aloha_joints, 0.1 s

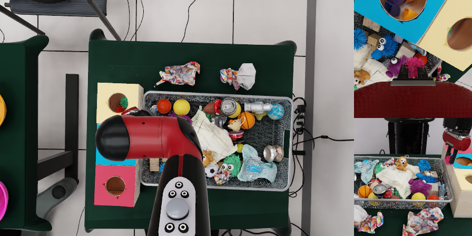R joints 3 -36 -6 89 0 34 -17, 647 121 199, 5 -12 -99, 90 44 -1, 13. Camera 675 33 1031, -1 -1 -100, -3 -100 1
[0.048, -0.628, -0.108, 1.556, -0.005, 0.591, -0.291, 0.28]

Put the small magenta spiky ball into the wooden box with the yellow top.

[0.067, -0.634, -0.113, 1.536, -0.001, 0.605, -0.289, 0.00]
